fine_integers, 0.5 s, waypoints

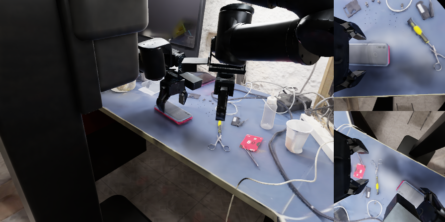R 201 -259 121, 0 0 -100, 87 50 0, 80. L 234 -22 27, -1 0 -100, -99 11 1, 93. Camera -393 -602 516, 62 60 -51, 70 -72 0
20103,-25939,12061,15751,27135,-2,8015,23365,-2207,2719,20845,-23358,-113,9337

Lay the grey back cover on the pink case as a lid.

20100,-25953,12048,15753,27125,-16,7940,24935,2685,10435,17571,-25986,106,9572
